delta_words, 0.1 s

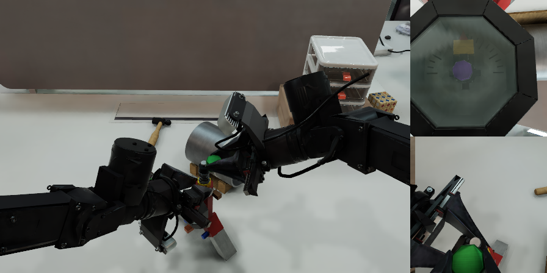R 19 390 409, -84 48 23, 26 -1 96, 26. L -8 459 413, 62 50 61, -70 0 72, 32. Camera 606, 0 63 77, 100 0 0

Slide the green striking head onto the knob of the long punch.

R left 1 down 4 away 2 tipright 1 close 26 L close 32
